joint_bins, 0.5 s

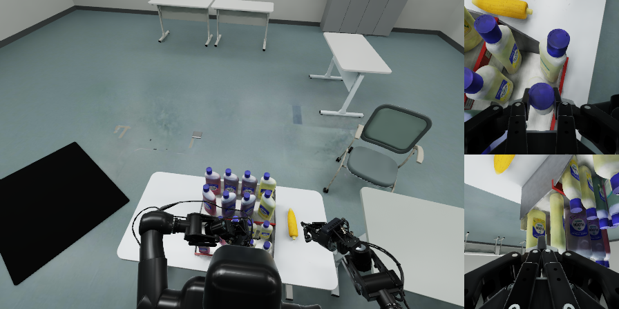R joints 109 -93 -28 110 -93 24 26, 364 -301 309, 63 47 -62, -60 80 0, 0. L joints -87 18 0 -101 81 -39 9, 304 -72 191, 14 -55 -82, -97 -23 -1, 31. Camera -42 8 1223, 65 4 -76, 9 -100 3

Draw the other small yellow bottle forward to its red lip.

128 128 128 128 128 128 128 0 127 127 134 127 128 134 129 30
